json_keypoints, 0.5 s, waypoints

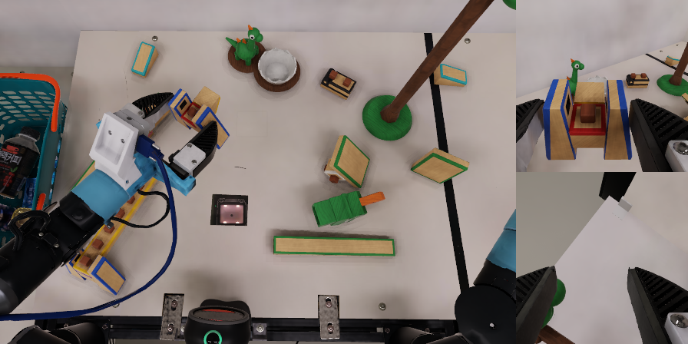R 280 -390 338, 82 -52 23, -14 -57 -81, 59. L 352 88 184, 79 -56 -26, -57 -82 3, 71. Camera 117 -22 690, 28 1 -96, 1 -100 0
{"right": {"points": [181.3, -327.2, 310.4, 285.1, -367.6, 370.1, 274.3, -412.7, 305.9]}, "left": {"points": [258.1, 155.4, 215.1, 326.3, 50.9, 184.9, 378.6, 125.5, 182.5]}}

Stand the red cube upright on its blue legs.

{"right": {"points": [180.7, -328.0, 310.7, 284.9, -367.5, 370.7, 273.6, -413.7, 305.9]}, "left": {"points": [276.1, 160.4, 160.3, 346.0, 66.2, 124.4, 379.2, 104.3, 124.6]}}
